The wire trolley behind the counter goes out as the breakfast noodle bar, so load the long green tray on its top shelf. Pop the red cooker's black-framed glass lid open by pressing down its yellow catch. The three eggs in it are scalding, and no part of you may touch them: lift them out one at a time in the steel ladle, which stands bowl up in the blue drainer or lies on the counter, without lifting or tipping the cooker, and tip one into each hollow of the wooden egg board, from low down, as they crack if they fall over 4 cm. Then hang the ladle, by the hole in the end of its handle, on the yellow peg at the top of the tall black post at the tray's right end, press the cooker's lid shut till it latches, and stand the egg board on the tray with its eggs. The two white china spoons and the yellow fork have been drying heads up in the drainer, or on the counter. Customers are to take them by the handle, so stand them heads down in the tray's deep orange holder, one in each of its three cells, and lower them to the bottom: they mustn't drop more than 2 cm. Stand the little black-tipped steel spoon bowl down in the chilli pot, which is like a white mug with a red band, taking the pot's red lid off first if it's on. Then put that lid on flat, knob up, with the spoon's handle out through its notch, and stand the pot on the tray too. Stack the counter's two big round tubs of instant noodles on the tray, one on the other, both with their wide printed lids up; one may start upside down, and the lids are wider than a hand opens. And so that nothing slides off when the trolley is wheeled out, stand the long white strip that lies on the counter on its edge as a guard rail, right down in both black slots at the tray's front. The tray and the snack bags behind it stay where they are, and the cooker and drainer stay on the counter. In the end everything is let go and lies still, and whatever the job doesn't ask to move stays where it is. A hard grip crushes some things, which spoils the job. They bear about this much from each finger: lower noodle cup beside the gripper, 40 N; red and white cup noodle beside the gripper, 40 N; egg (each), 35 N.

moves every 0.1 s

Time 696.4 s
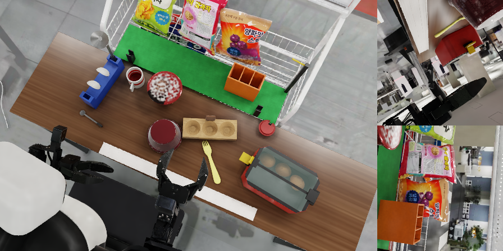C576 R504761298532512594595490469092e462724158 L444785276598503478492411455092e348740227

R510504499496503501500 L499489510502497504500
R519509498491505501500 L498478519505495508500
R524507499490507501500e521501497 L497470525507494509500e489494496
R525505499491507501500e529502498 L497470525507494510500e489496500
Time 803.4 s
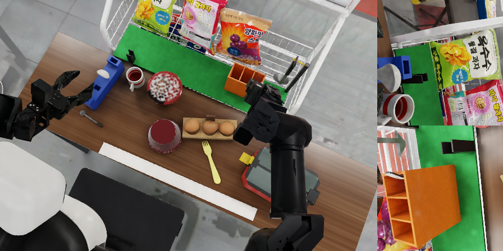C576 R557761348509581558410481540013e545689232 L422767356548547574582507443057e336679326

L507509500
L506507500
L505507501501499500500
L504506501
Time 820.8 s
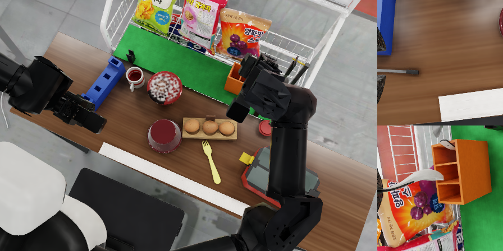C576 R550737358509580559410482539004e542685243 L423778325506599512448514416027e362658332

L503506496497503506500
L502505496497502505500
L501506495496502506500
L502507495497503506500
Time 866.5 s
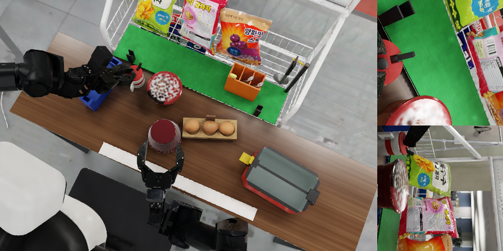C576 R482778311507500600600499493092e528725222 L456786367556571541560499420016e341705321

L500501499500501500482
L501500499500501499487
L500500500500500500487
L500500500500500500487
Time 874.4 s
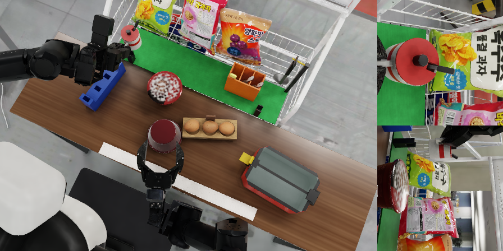C576 R481778311507500600600499493092e528725222 L452764383524577559593500463007e353706325

L495513530500501500494
L497520524500501500494
L497525522501501501494
L497528517500502501494
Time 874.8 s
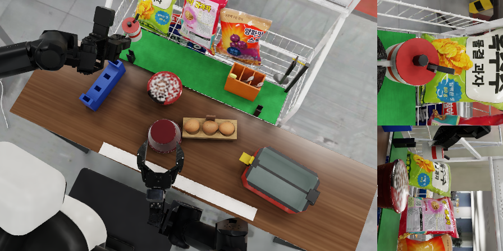C576 R481778311507500600600499493092e528725222 L451772393526576559592500460007e355705326

L497518510
L497515508
L500515507
L499516506
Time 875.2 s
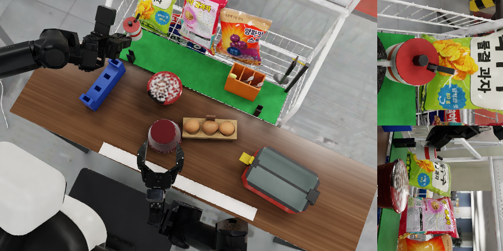C576 R481778311507500600600499493092e528725222 L451778396526577559591500460007e357706325

L499514505500501500494
L499511505
L498509504
L499508503e504507497
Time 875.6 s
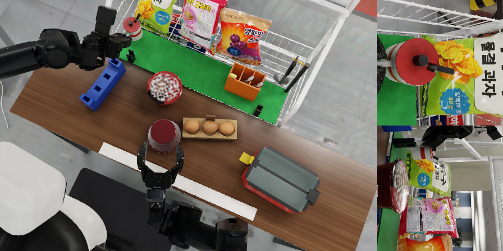C576 R481778311507500600600499493092e528725222 L450781398527576559591500458007e358707325

L500508503e505507497
L500509502
L500507502
L500504501
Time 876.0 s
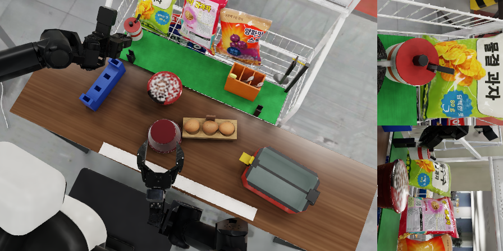C576 R481778311507500600600499493092e528725222 L450784400527577559591500459007e359709324

L500502500
hold
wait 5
L500505500
L499508500
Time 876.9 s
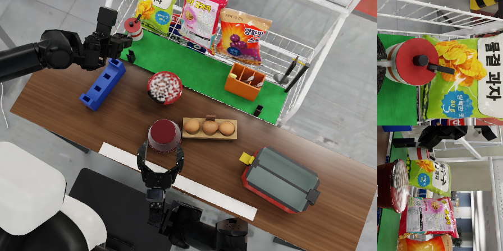C576 R481778311507500600600499493092e528725222 L450785400527576559591500459007e359709324

L498510499500501501494
L499509499
L499507499
L499507499
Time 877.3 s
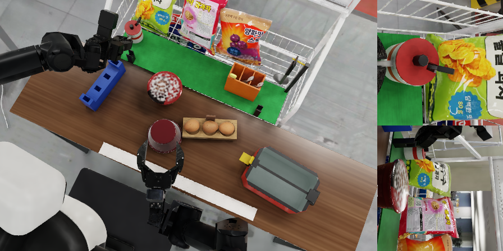C576 R481778311507500600600499493092e528725222 L450788399527577558591500458007e360710324

L499507500
L500505500
L500503500499500500518
L500500500500500500518
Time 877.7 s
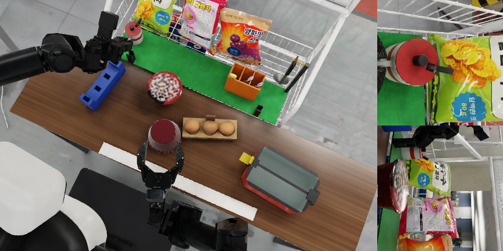C576 R481778311507500600600499493092e528725222 L450790399527577558591500458013e360711324

L500499500500500500515
L500499500500500500506
hold
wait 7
L495488491
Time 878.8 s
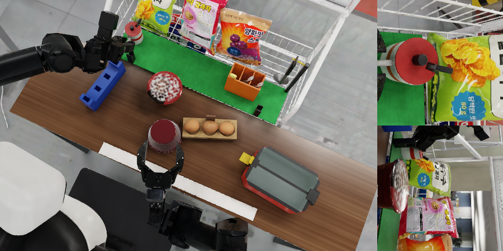C576 R481778311507500600600499493092e528725222 L450789399527577558591500458023e359710324

L491476481
L495469471501504499500
L501470464501508498500
L507478463501511498500
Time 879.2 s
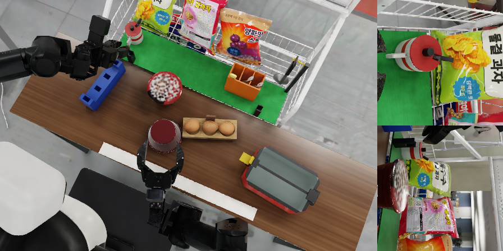C576 R481778311507500600600499493092e528725222 L448779389531576557588499453023e350708323

L512485465501513497500
L513490470501512497500
L513495470502513498540
L515497466502514497540
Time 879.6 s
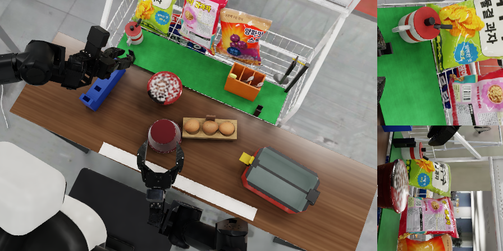C576 R481778311507500600600499493092e528725222 L453773378543573554579498439030e344706322

L513500467501512497540e491507493
L513502467502512497540e492509492
L515503465503513496531
L513504468502512497520
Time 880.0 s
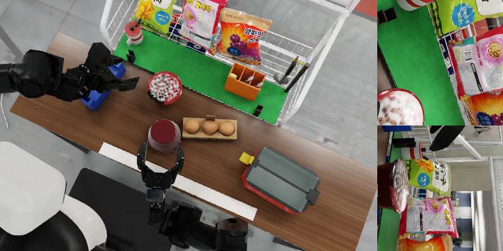C576 R481778311507500600600499493092e528725222 L459773364556568547566498425086e340708319

L512511469502512497509
L512515471503512496500
L510518470502511497500
L505512481501506499500
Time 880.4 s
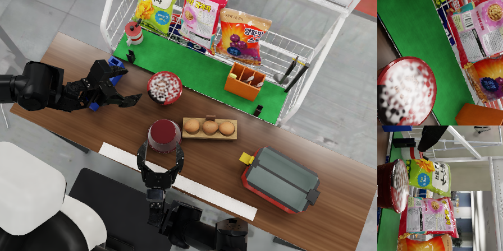C576 R481778311507500600600499493092e528725222 L463777354565564541554499416092e338710317

L505509486501505498500
L507509486502506497500
L504513484501506499500
L503511486500504499500
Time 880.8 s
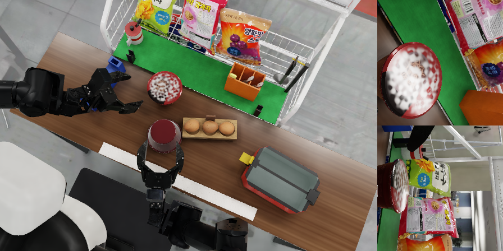C576 R481778311507500600600499493092e528725222 L464780350569561539549500413092e338712316

L505507489500504498500
L504507489500504499500
L503506491501503499500
L504505490500503499500
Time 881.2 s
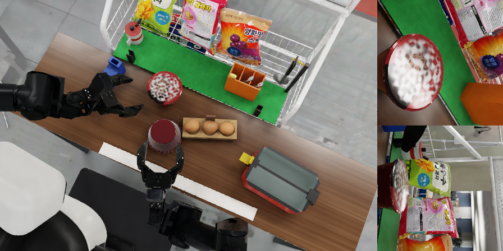C576 R481778311507500600600499493092e528725222 L465782348571560537546501411092e337713315

L504507489500503499500
L504505492
L502504494
L502501496
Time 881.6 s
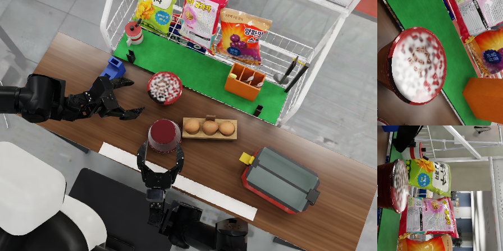C576 R481778311507500600600499493092e528725222 L466783346572559536544501410092e338714315

L502501497
L502501497
L502500496
L501500497
L501500498
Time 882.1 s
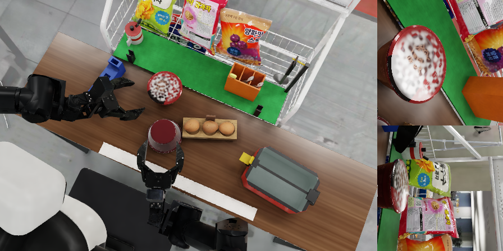C576 R481778311507500600600499493092e528725222 L466783346572559536544501410092e338714315

hold
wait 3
L508513503
L515525506
L511522504
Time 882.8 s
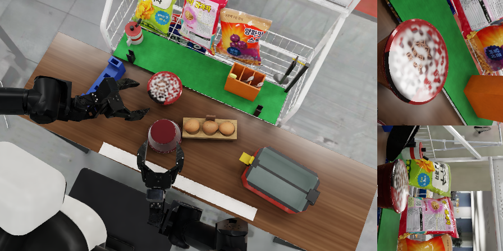C576 R481778311507500600600499493092e528725222 L470789346573559535543500410092e343717314

L510522506
L515526509
L511522505
L509519504
